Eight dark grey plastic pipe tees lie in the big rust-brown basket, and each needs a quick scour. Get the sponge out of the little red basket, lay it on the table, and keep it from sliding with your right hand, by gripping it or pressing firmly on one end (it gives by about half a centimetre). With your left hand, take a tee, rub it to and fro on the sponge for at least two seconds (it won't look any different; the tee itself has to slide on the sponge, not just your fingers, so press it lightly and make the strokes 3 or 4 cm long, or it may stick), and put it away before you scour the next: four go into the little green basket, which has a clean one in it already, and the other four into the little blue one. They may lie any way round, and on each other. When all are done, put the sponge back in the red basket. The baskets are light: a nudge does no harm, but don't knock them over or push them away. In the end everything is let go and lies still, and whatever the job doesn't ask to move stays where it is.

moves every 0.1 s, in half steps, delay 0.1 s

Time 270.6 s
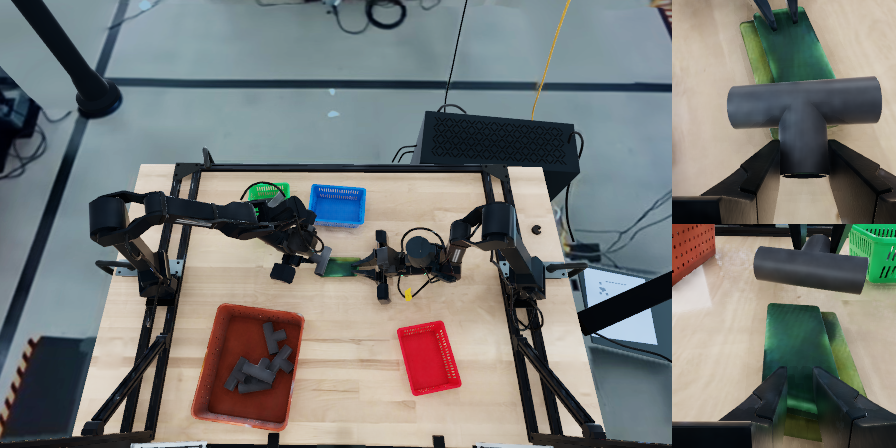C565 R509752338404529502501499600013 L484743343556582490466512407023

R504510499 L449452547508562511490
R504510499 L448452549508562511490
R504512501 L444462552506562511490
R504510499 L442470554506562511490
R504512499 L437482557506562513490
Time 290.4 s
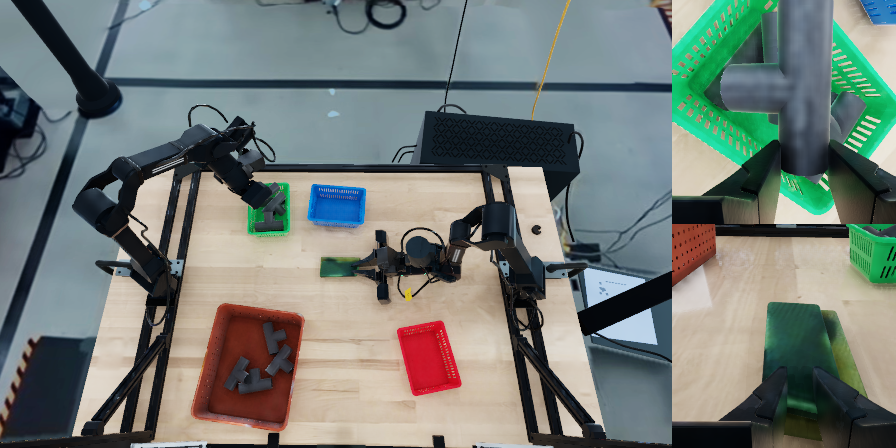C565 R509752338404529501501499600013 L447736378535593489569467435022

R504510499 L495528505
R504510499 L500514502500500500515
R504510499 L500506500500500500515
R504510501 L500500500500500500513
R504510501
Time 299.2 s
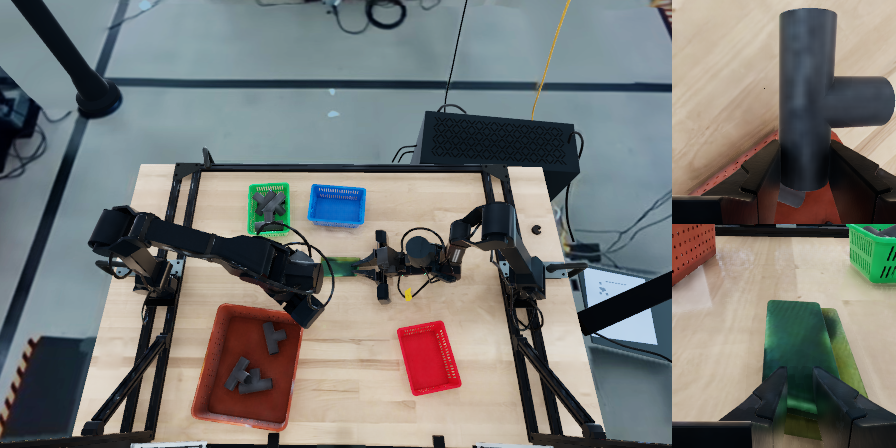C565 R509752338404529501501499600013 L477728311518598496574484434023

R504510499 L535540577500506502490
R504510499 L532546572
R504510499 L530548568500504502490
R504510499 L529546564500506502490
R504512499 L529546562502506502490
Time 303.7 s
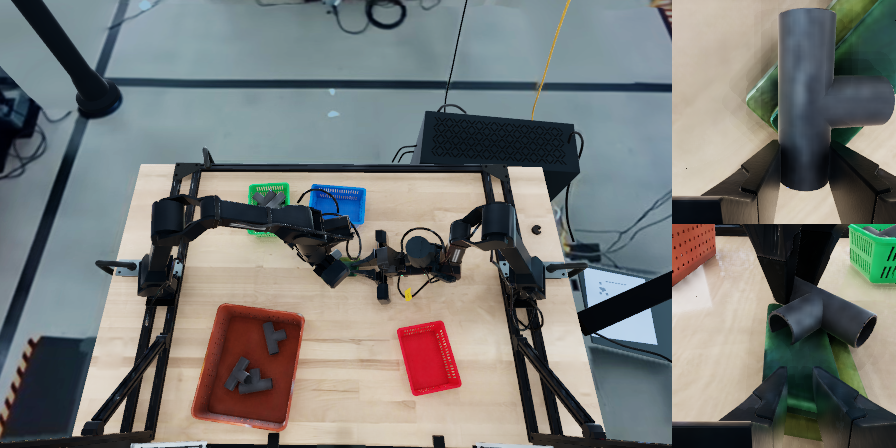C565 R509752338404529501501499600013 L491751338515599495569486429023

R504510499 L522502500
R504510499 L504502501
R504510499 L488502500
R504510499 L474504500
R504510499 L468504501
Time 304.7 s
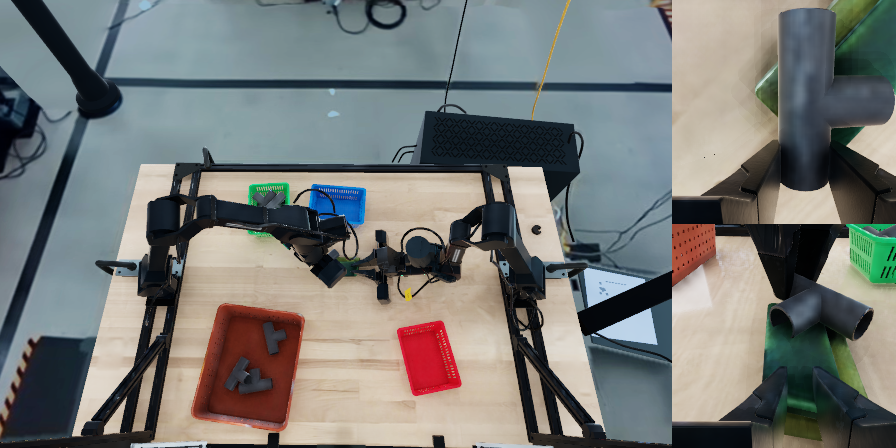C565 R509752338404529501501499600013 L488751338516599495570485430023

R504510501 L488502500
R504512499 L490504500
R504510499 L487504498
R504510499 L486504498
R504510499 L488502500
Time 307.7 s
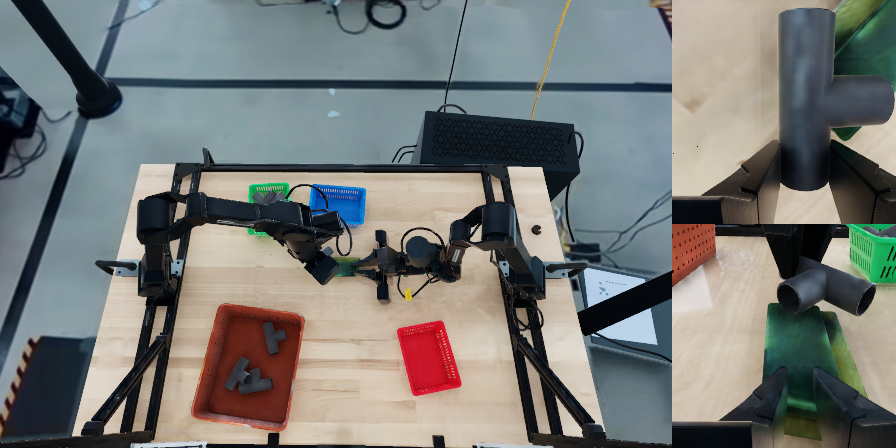C565 R509752338404529501501499600013 L485747340515599495570485430022

R504512499 L520422559491490493490
R504510499 L527428573490488491490
R504510499 L535448589488486490490
R504510501 L539468599488486490490
R504512499 L539490601486488492490
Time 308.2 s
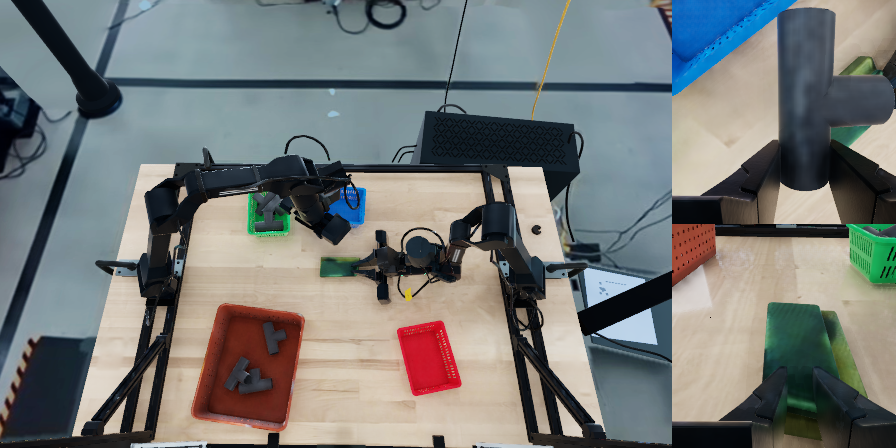C565 R509752338404529501501499600013 L492732357522597488575475439023

R504512499 L539500599486488492490
R504510499 L532522578491490493490
R504510501 L524538557493492493490
R504512501 L515558530
R504512499 L510566512
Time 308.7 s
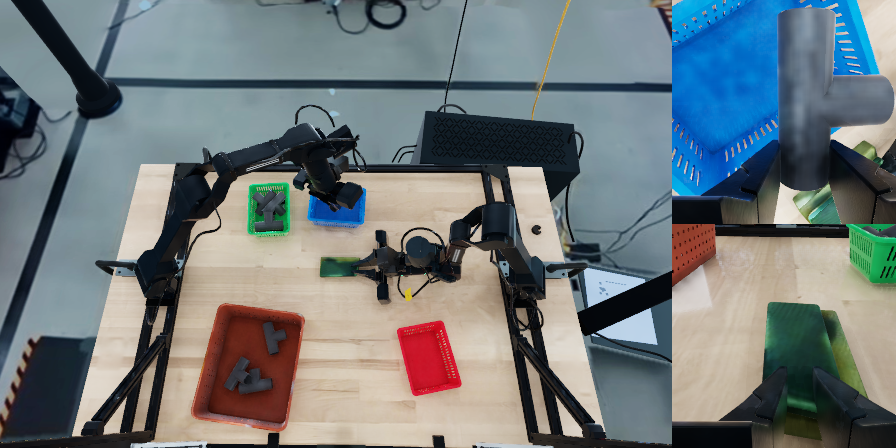C565 R509752338404529501501499600013 L499737376528594482579466449023

R504510499 L503566504
R504510499 L502558502
R504510499 L502538502
R504512499 L502524500
R504510501 L502512500500500500514
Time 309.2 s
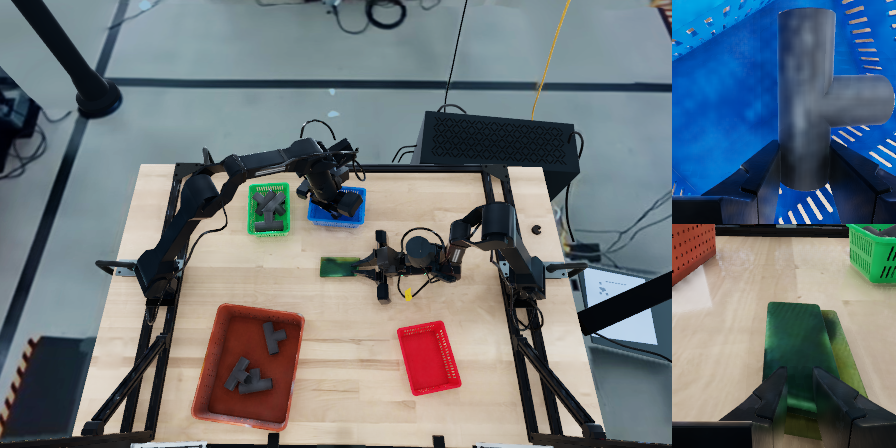C565 R509752338404529501501499600013 L500751377529594481579466449023

R504510501 L500506502500500500514
R504512499 L500500502500500500513
R504512499
R504510499
R504510501
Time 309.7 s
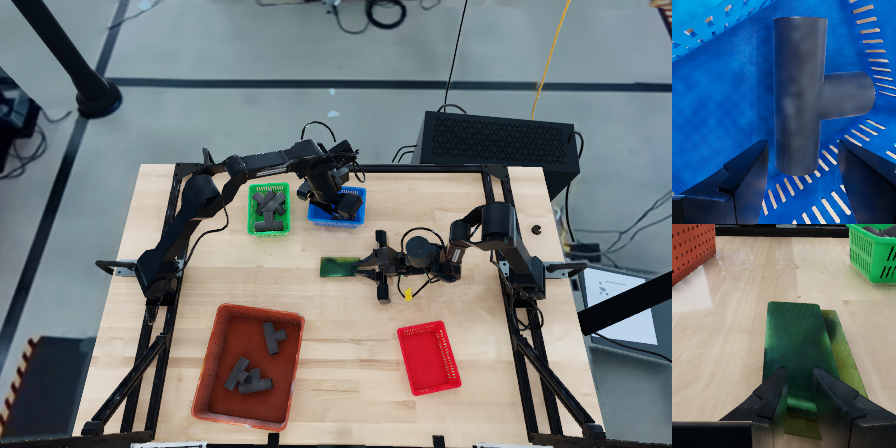C565 R509752338404529501501499600013 L500752377529594481579466449035

R504512501
R504512499
R504510499
R504510499
R504512501
R504512499
R504510499 L498480498502500500500
R506510499 L498462498504500501500
R504512499 L491438497515502504500
R504510499 L489426494523506506500
R504510499 L481420493537506512507
R504510501 L476418492545508517507
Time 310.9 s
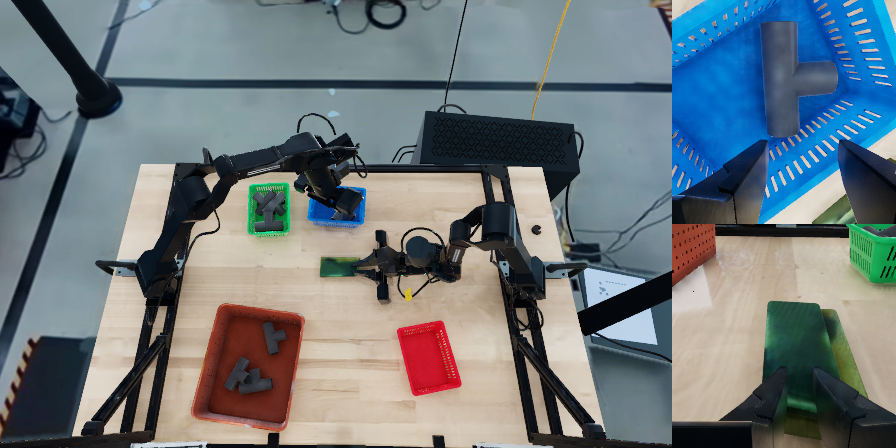C565 R509752338404529501501499600013 L498739377526596492579475444036

R504510501 L476428492543508515508
R504510499 L479440493537506514505
R504510499 L487468498519502507500
R504512499 L496490501507500503500
R504510501
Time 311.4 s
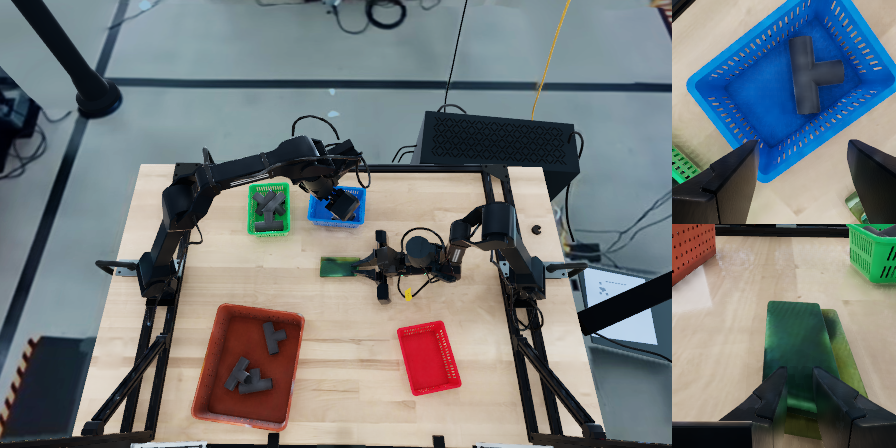C565 R509752338404529501501499600013 L494725375516597519576500435045

R504510501
R504510499
R504510499
R504510499
R504510499
R504512501 L489500469498490498500
R504510499 L475500439495482495500
R504510499 L462504407491470493500
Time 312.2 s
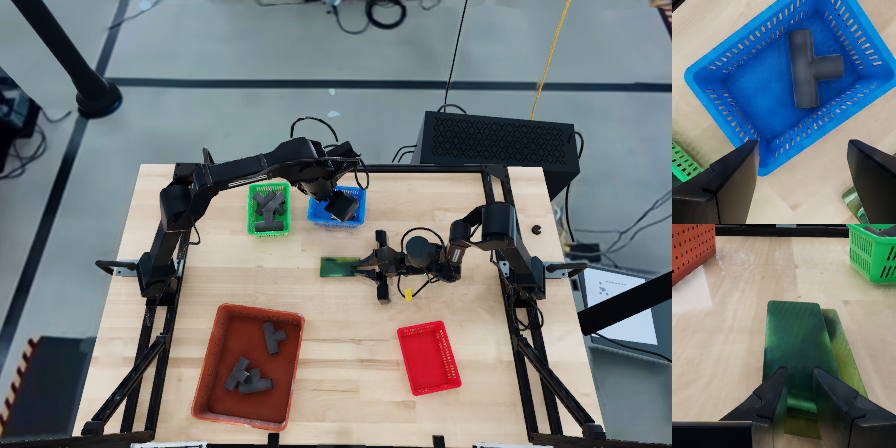C565 R509752338404529501501499600013 L493725372516597518579499438045

R504510499 L455506392489464494500
R504510501 L452506382487460494500
R504512499 L449506379486460492500
R504510499 L449504377488460492500
R504512499 L449504377488460492500
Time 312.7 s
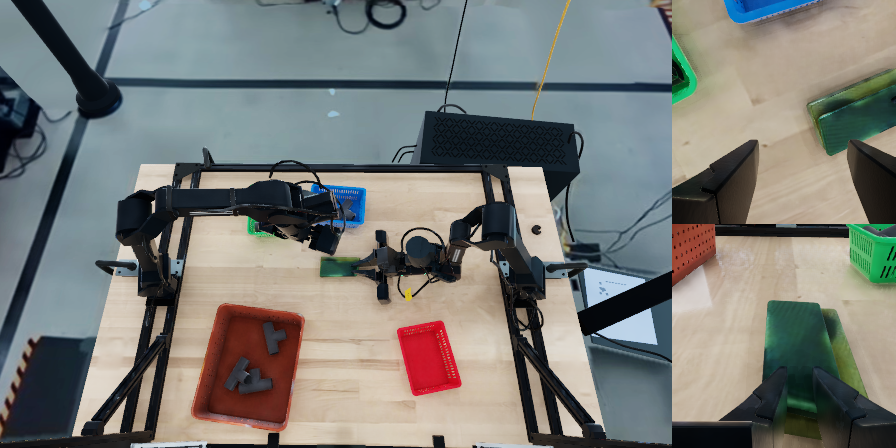C565 R509752338404529501501499600013 L481725344516597515594490467045

R504510499 L449504377486458492500
R504510499 L447504377486458492500
R506512499 L447502377487458494500
R504510501 L447504379487458494500
R504512499 L449502381487460494500
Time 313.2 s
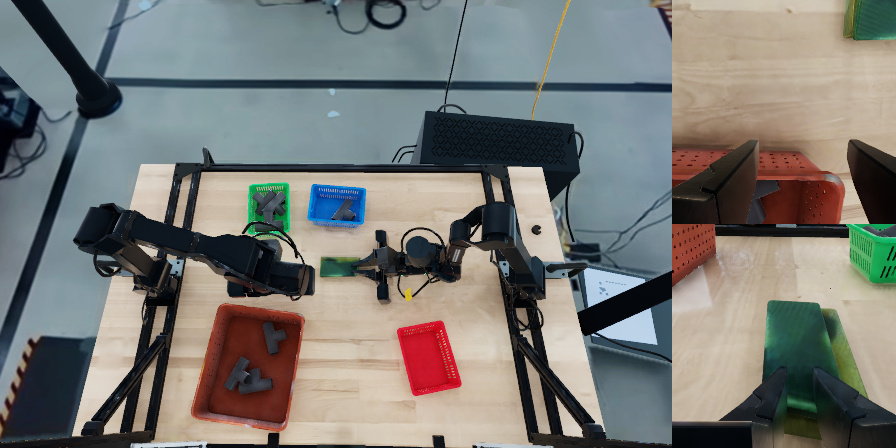C565 R509752338404529501501499600013 L468726314517598513598482503045

R504510499 L449502381487460494500
R504510499 L457502400489466496500
R504510499 L464502419491474497500
R504510499 L481502459496486499500
R504510499 L494502487
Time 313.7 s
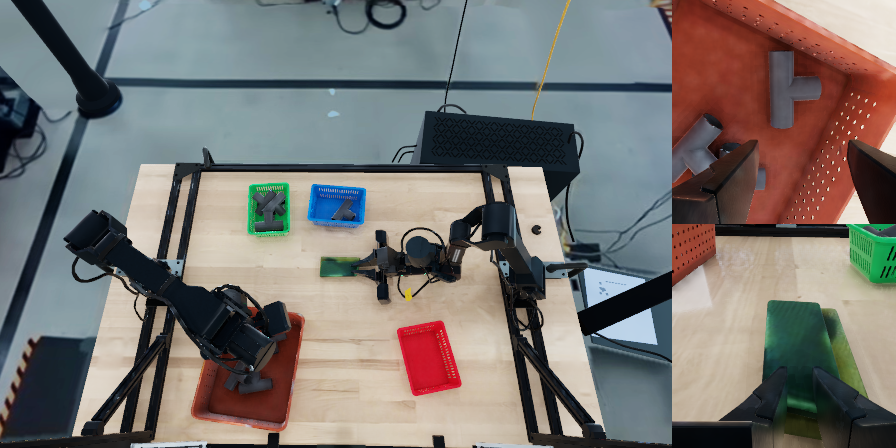C565 R509752338404529501501499600013 L457726290518598510592480532045

R504510499
R504512499
R504510499
R504510499
R504510501
R504510499
R504510499 L504524497499502504500
R504512499 L511548492495504507500
R504510499 L516572489491504510500
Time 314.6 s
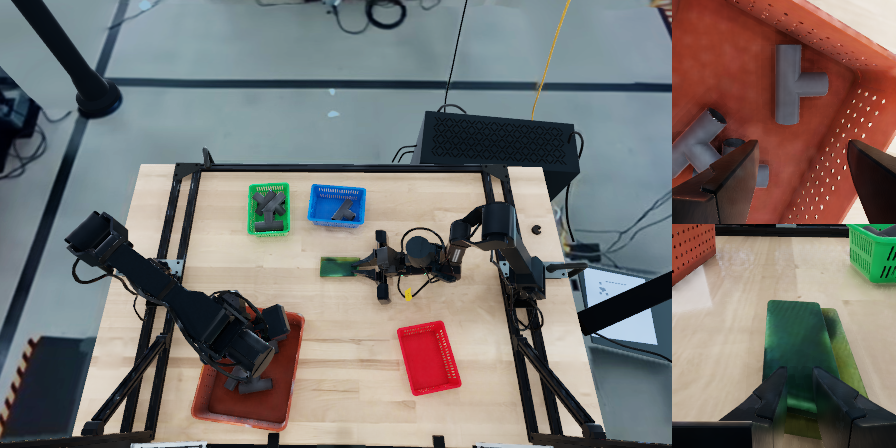C565 R509752338404529501501499600013 L457729289517598510593481533045

R504510501 L519584491491504510500
R504510501 L517582493493502507500
R504512499 L515576493493502505500
R504510499 L511564496
R504510499 L508554499
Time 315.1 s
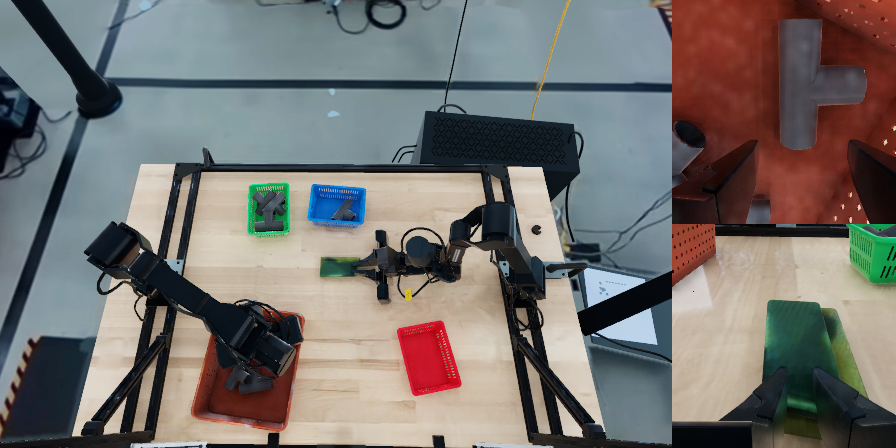C565 R509752338404529501501499600013 L461748287510599503594489532045

R504510499 L504540501
R504510501 L504530501
R504512501 L502518500500500500460
R504510499 L502508502500500500460
R504510499 L500500500500502500467
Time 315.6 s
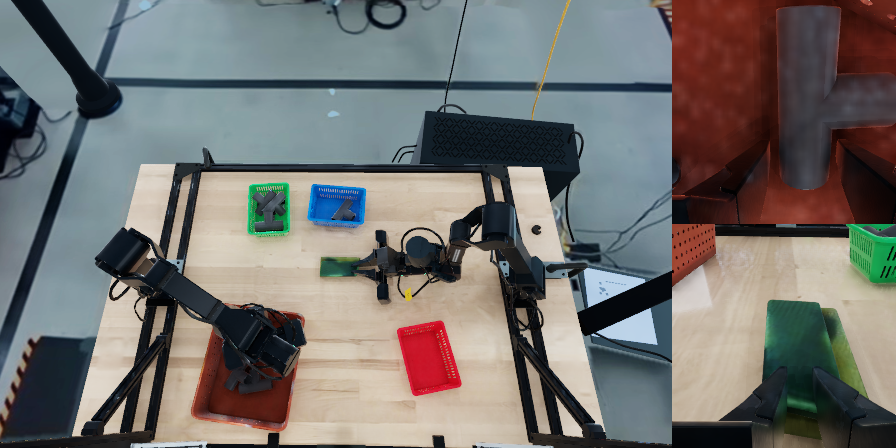C565 R509752338404529501501499600013 L462756287510599502594490532028

R504510499 L502498500500500500478
R504510499 L500500500500500500478
R504510499 L500500500500500500478
R504512501
R504510501
R504510499
R504510499
R504512499
R504510499
R504510501 L500480500
R504510499 L500462500
R504512501 L500432500
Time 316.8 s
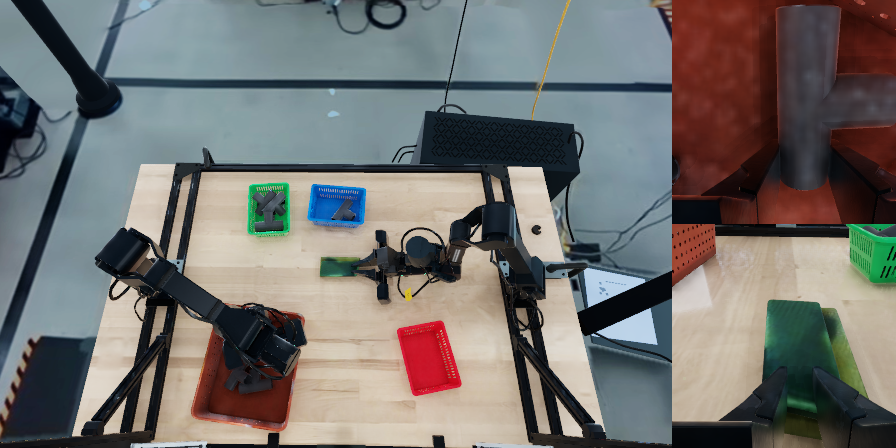C565 R509752338404529501501499600013 L462754287510599502594490531023

R504510499 L498416502
R504510499 L505402505
R504510499 L504402511502502500490
R504510501 L520418531502508500490
R504510499 L531438550504512501490
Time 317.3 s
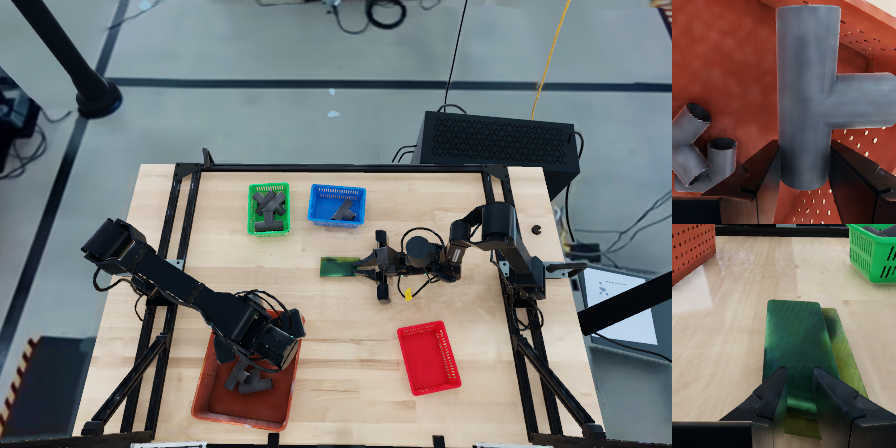C565 R509752338404529501501499600013 L463733289510599503595490530023

R504510499 L549466575504518501490
R504510499 L558486588506522501490
R504510501 L562504591506522501490
R504510499 L559512585506520501490
R504512499 L552526576504516501490
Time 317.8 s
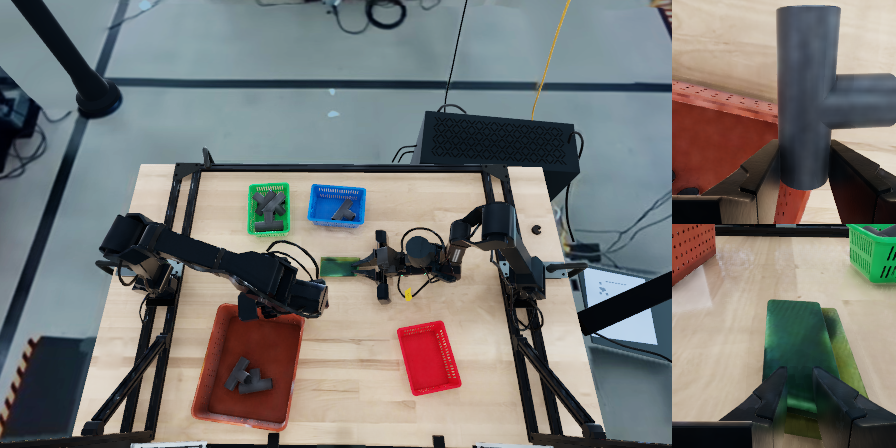C565 R509752338404529501501499600013 L476728308508600505599491514023

R504510499 L548536567504514501490
R504510499 L541548560502512502490
R504510499 L538554554502510502490
R504510499 L535554549502508502490
R504510501 L534554543502508500490
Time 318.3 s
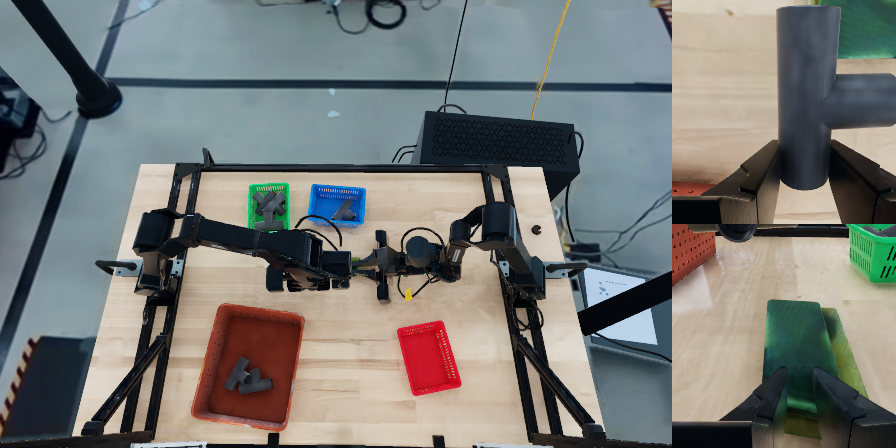C565 R509752338404529501501499600013 L486740323507600506600493503023

R504510499 L526548534502506500490
R504510499 L518544525
R504510499 L508534511
R504510499 L505526505
R504512499 L500512500
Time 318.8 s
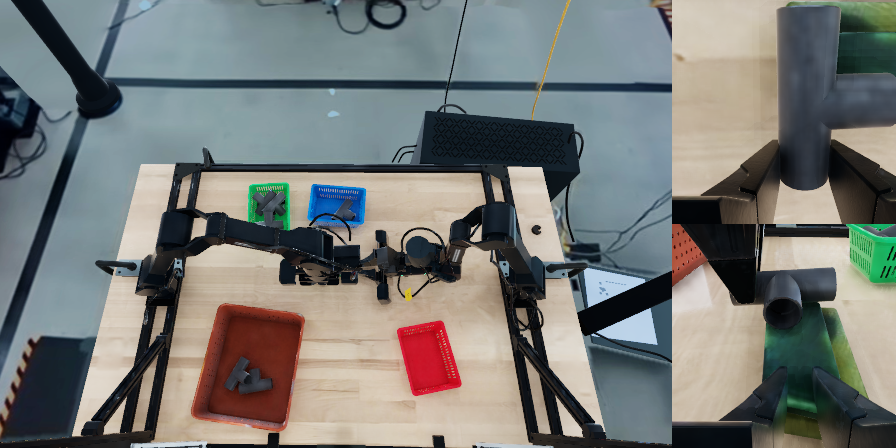C565 R509752338404529501501499600013 L491751330507600507600493500023

R504510499
R506510499
R504510499
R504510499
R504510499
R504512501
R504510499
R504510501 L488506500
R504512499 L476512500
R504512499 L472508501
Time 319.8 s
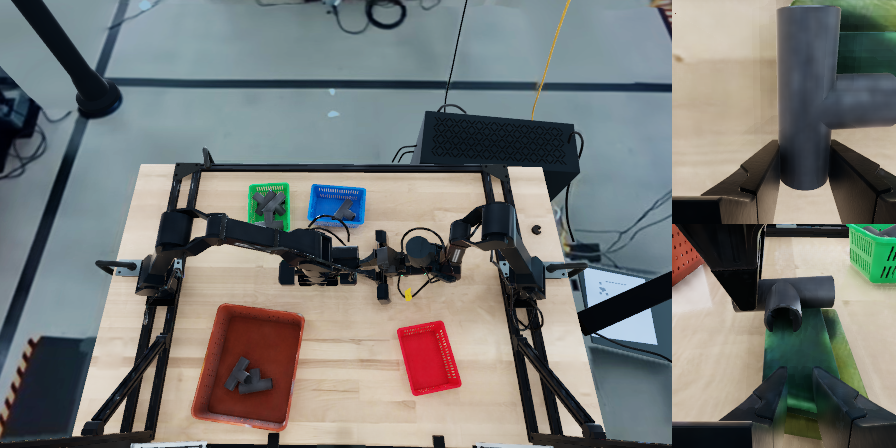C565 R509752338404529501501499600013 L490752329508599507600492500023

R504510499 L476504500
R506510499 L494502499
R504510501 L510502500
R504510499 L525500502
R504510499 L533498501
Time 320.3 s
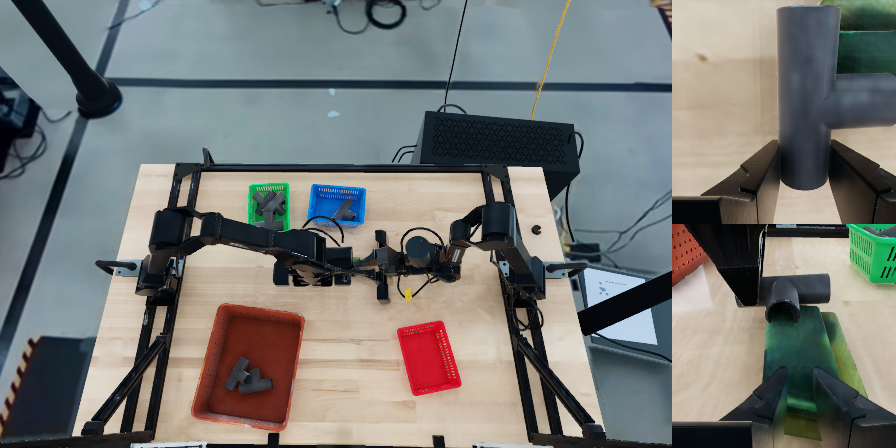C565 R509752338404529501501499600013 L487753329507600507600493500023

R504510499 L535498500
R504510499 L535498500
R504510501 L527500502
R504510501 L522500500
R504510499 L506500499
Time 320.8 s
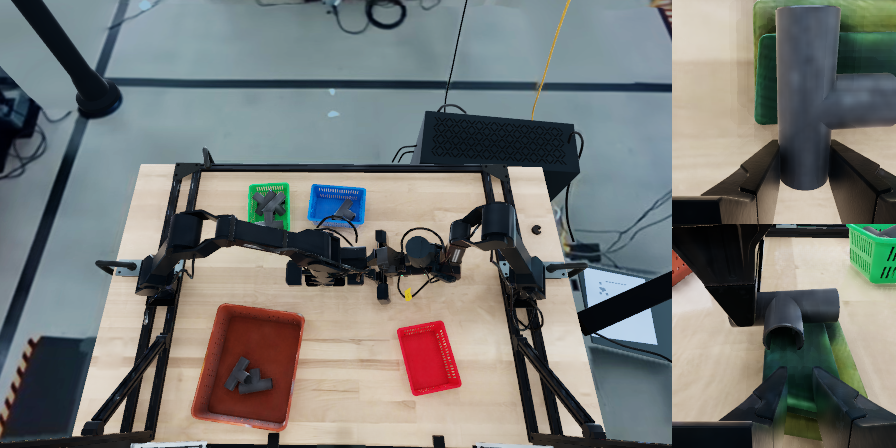C565 R509752338404528501501499600013 L495752330507600507600493500023

R504510499 L490500500
R504510499 L476502500
R504510499 L467502499
R504510499 L465502500
R504510499 L466504502
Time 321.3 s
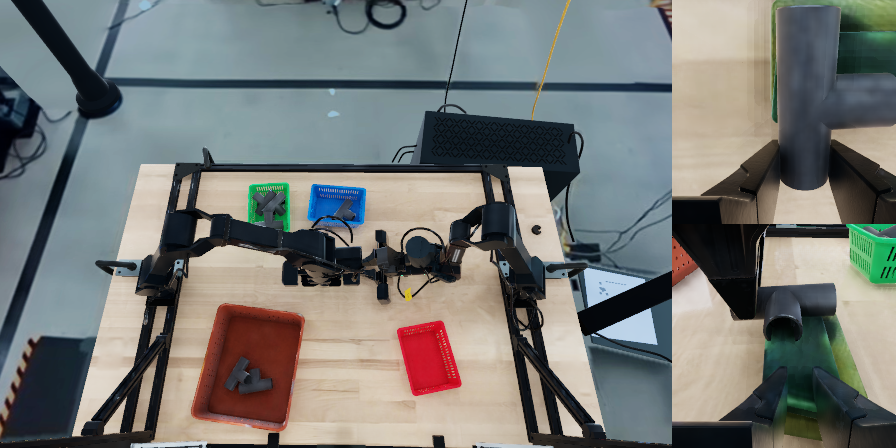C565 R509752338404528501501499600013 L491752330508599507600492500023

R504510499 L472502501
R504510499 L476502500
R504510499 L494502499
R504510499 L510502498
R504510499 L524500500
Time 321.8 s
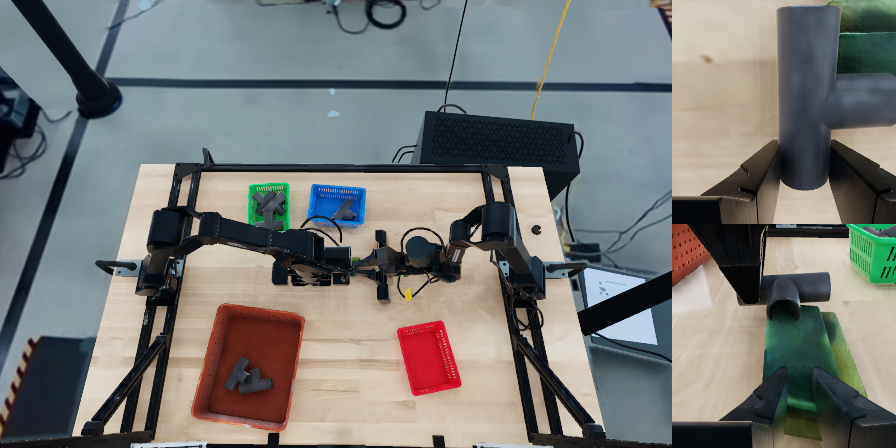C565 R509752338404529501501499600013 L486753330507600507600493500023

R504510499 L531498501
R504510501 L534498498
R504510499 L535498500
R504510499 L528498499
R504510499 L522500500
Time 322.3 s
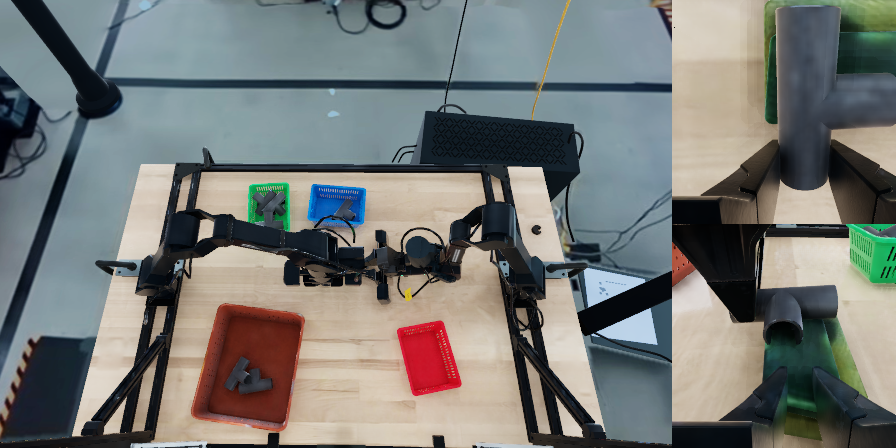C565 R509752338404529501501499600013 L494752330507600507600493500023

R504510501 L506500501
R504510499 L490500500
R504510499 L475502498
R504510499 L471502499
R504510501 L480502499
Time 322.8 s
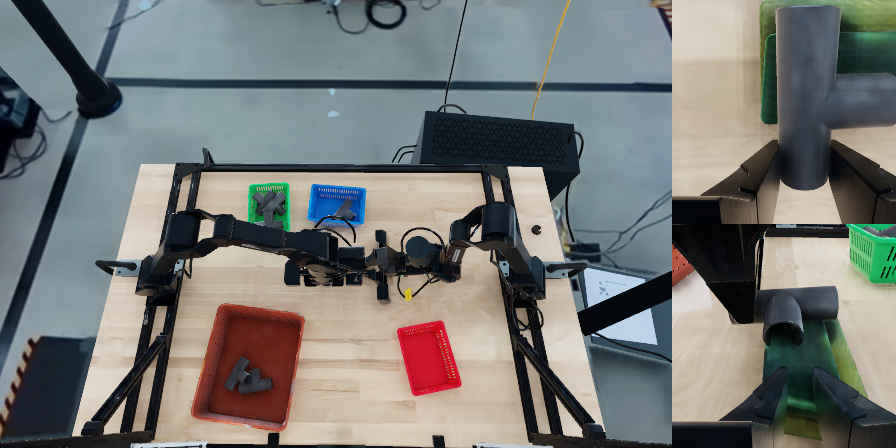C565 R509752338404528501501499600013 L493752330508599507600492500023

R504510499 L482502501
R504510499 L482502499
R504510499 L482502501
R504510499 L486502500
R504510499 L492502499
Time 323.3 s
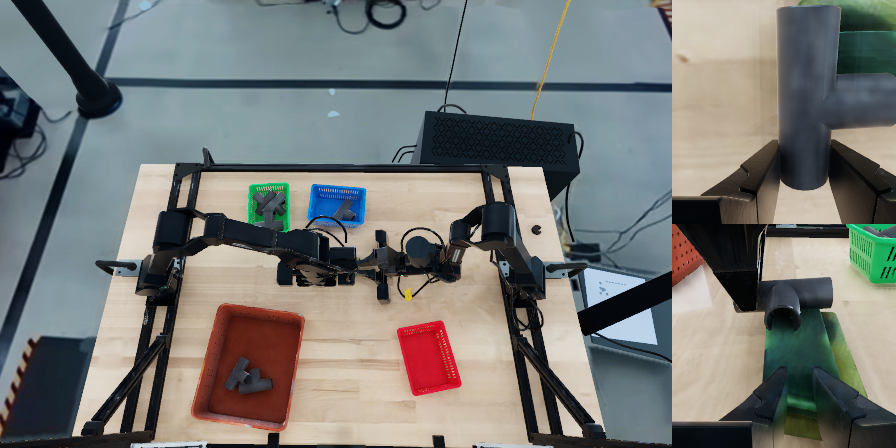C565 R509752338404528501501499600013 L489752330508599507600492500023

R504510499 L492500499
R504510501 L490500500
R504510499 L488500500
R504510499 L488502500
R504510499 L494502501
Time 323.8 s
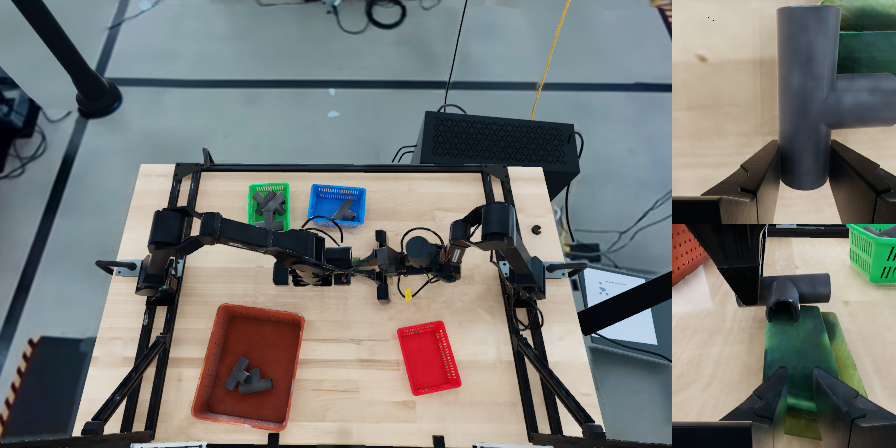C565 R509752338404528501501499600013 L486753330508599507600492500023

R504510499
R504510501 L500500500
R504510499
R504510499
R504510499 L500500500
R504510499
R504510499
R504510499
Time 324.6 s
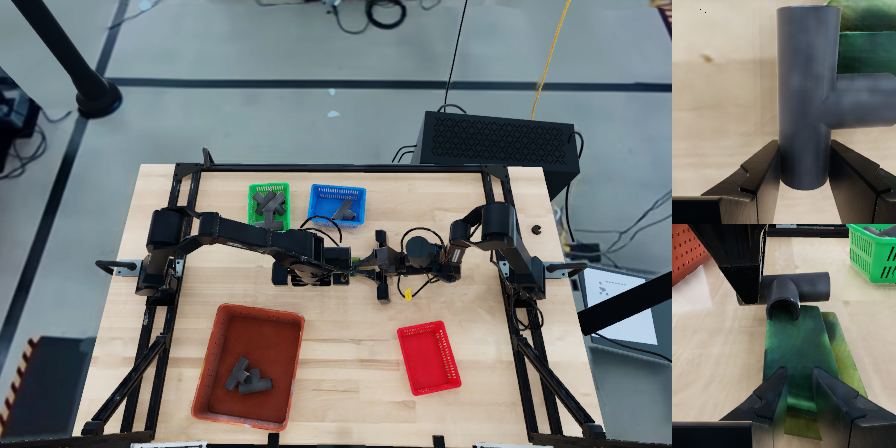C565 R509752338404529501501499600013 L486753330507599507600493500023

R504510499
R504510501
R504510501
R504510501
R504510499
R504510499
R504510499
R504510501
R504510501 L499484506
R504510499 L500468512
R504512499 L504450534498496500490
R504510499 L503440552498492502490
R504510501 L507434576496490501490
R504510501 L507432590496488503490
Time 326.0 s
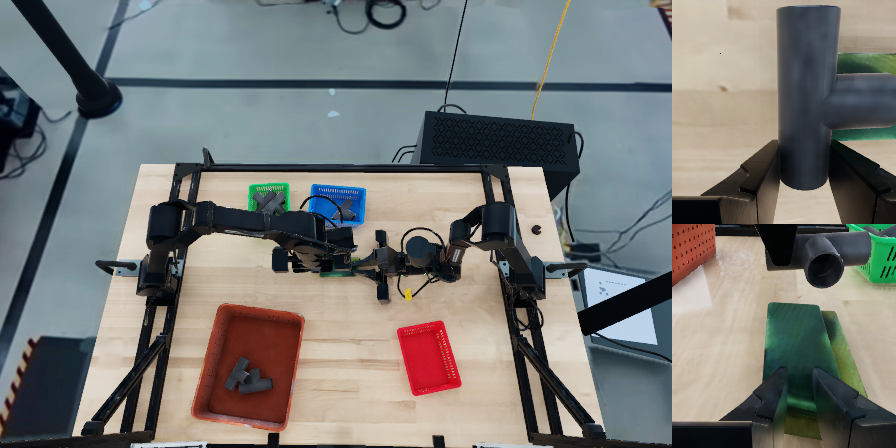C565 R509752338404529501501499600013 L486743337505600505600494504023

R504510499 L509442602496488503490
R504510499 L507452602498488502490
R504510499 L508472606498488500490
R504510499 L511486610500488498490
R504510499 L510508596498490498490
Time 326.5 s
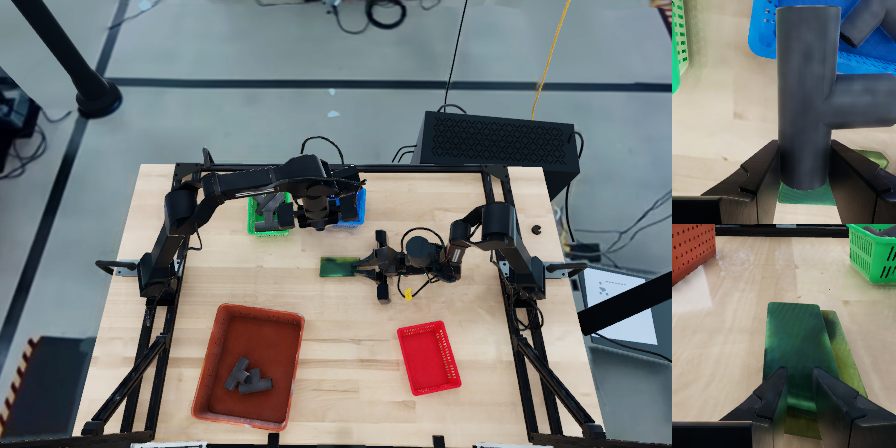C565 R509752338404529501501499600013 L489732363503600503599496515023

R504510501 L508522580498492500490
R504510499 L506544548496496503490
R504510499 L507554527499498504490
R504510499 L504558511
R504510499 L503554504498500502490
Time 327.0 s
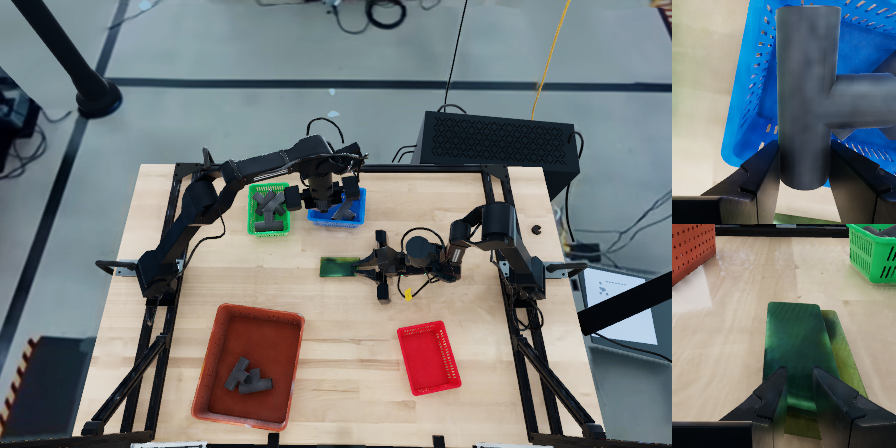C565 R509752338404529501501499600013 L490742377501600500598499520023

R504510499 L500540502
R504512499 L502526500
R504510499 L502512500500500500514
R504510501 L500504500500500500514
R504510501 L502500500500500500512
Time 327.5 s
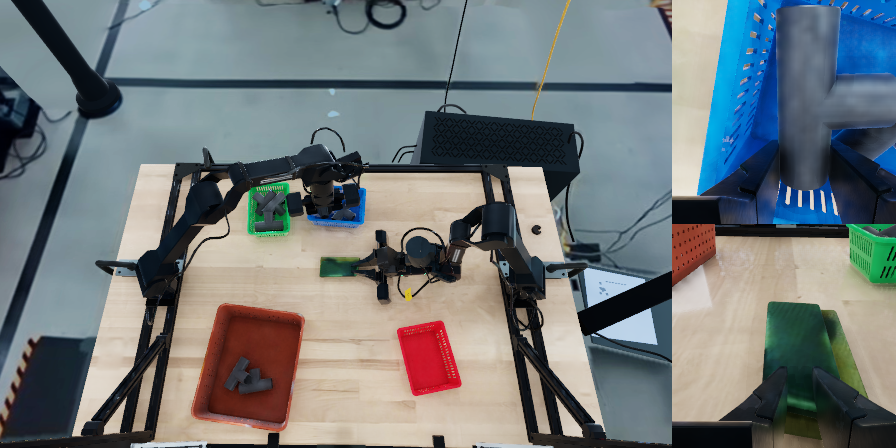C565 R509752338404529501501499600013 L490749377500600500598500520028

R504510499
R504510499
R504510499
R504510499
R504510499
R504510499
R504510499
R504510499 L500480500502502500500
R504510499 L498462500502504500500
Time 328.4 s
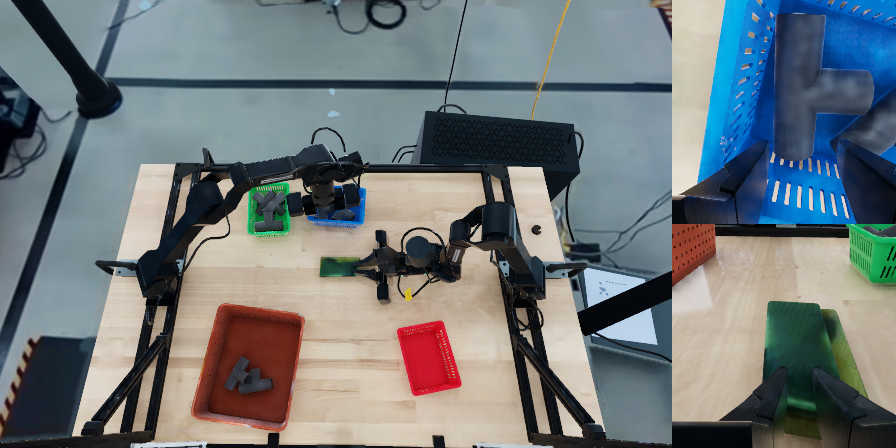C565 R509752338404529501501499600013 L491749377500600500598500520035

R504510501 L502446500506516497500
R504510499 L502444498508526499500
R504510499 L504448499514542498505
R504510499 L508454497516554497505
R504510501 L508460497518562497506
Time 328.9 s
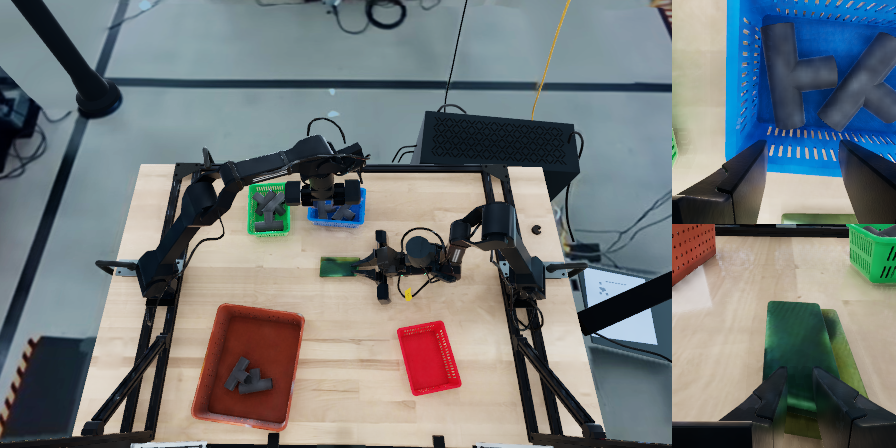C565 R509752338404529501501499600013 L491737377502600506600498498037

R504510499 L508460497520564497500
R504510499 L506462497520562497505
R504510499 L508462497520560497500
R504510501 L508470497516550497500
R504510501 L506474497512542498500
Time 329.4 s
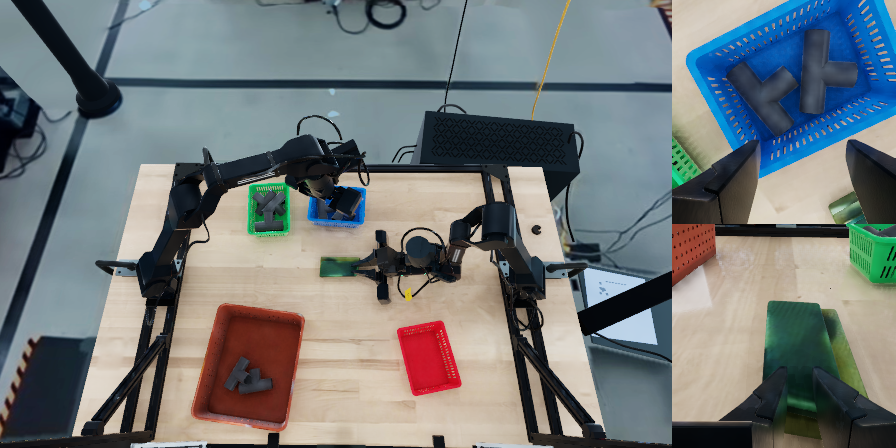C565 R509752338404529501501499600013 L494727376513598516584498446044

R504510499 L502486500506522499500
R504510499 L500496498502508500500
R504510499
R504510499
R504510501
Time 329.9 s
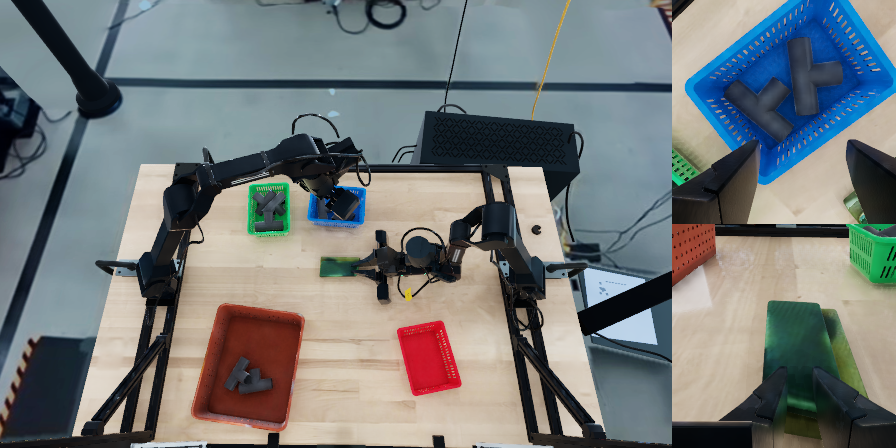C565 R509752338404529501501499600013 L494725376516597518576499435044

R504510501
R504510499
R504510499
R504510499 L489500471498494500500
R504510501 L480500443496488501500
R504510499 L470500408496482501500
R504510499 L463500393494478501500
R504510499 L458500381494476501500
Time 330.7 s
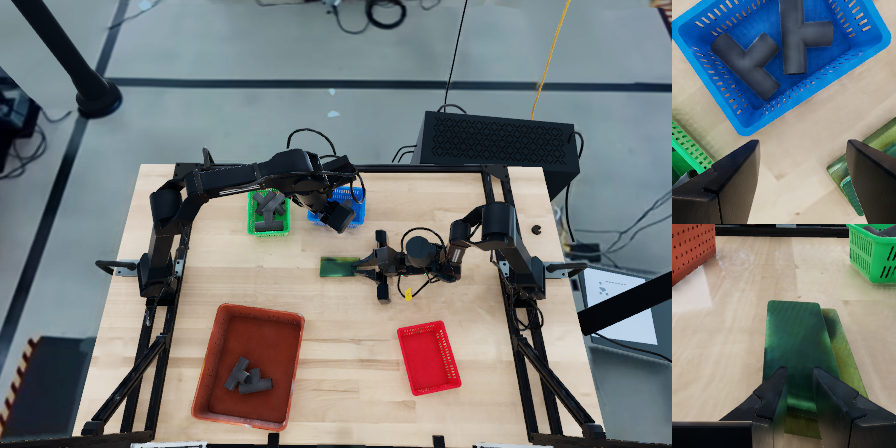C565 R509752338404529501501499600013 L490724363514597517581498442044

R504510499 L457498379492476501500
R504510499 L457498378492476501500
R504510501 L457496376492476501500
R504510501 L457498376492476501500
R504510499 L455498378494476503500
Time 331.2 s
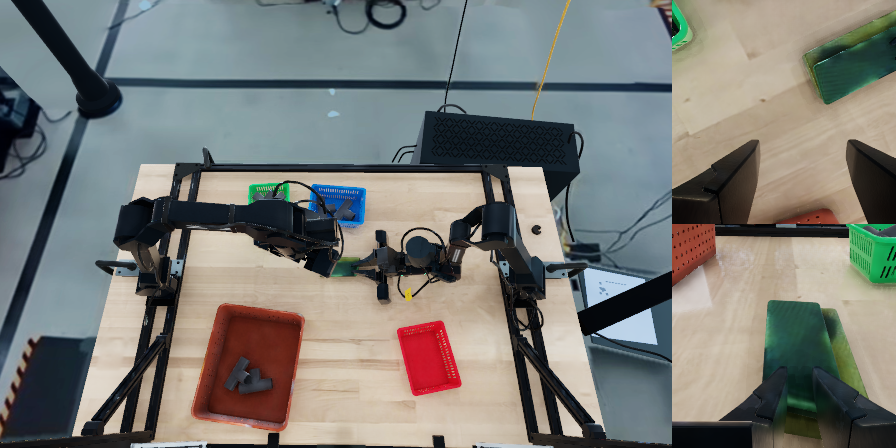C565 R509752338404529501501499600013 L479723332510598515592497460044

R504510499 L455498378492474503500
R504510499 L457498378492476501500
R504510501 L457496378492476501500
R504510499 L457496376492476503500
R504510499 L455496376492474503500
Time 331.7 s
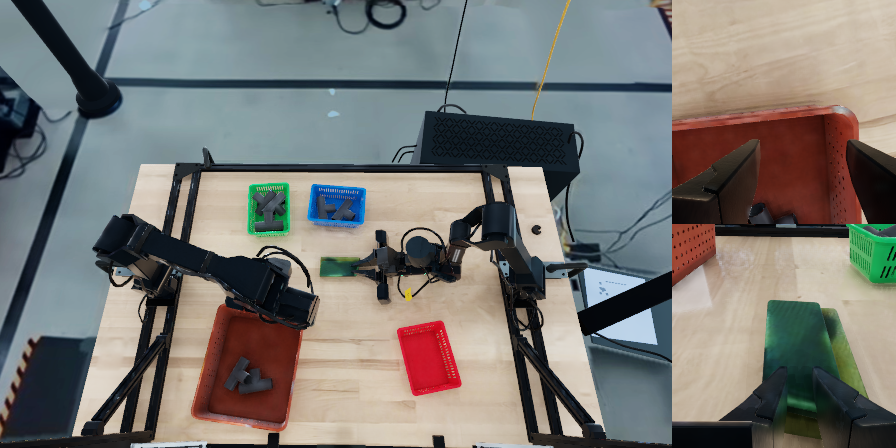C565 R509752338404529501501499600013 L468722302505599512598497480044

R504510499 L457496378492476501500
R504510499 L457496379494476503500
R504510499 L458496381494476503500
R504510499 L463496401494482503500
R504510501 L472496418494484501500
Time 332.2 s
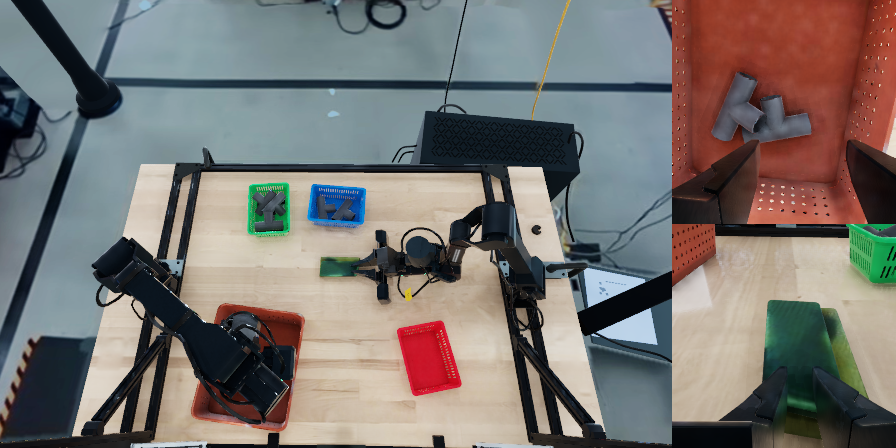C565 R509752338404529501501499600013 L457721272501600508600499501044

R504512501 L487498458498492500500
R504510499 L496498487
R504510499
R504510499
R504510501
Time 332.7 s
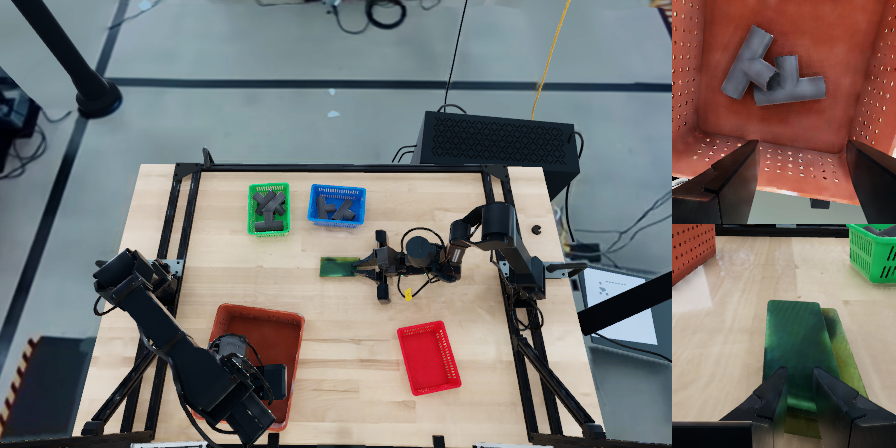C565 R509752338404529501501499600013 L454721265500600507600499507044

R504510499
R504510499
R504510499
R504510499 L502508502498516498500
R504510499 L503520504498532498500
R504510499 L507530505498550498500
R504510501 L509534505495560497500
R504510499 L509538505495568497500
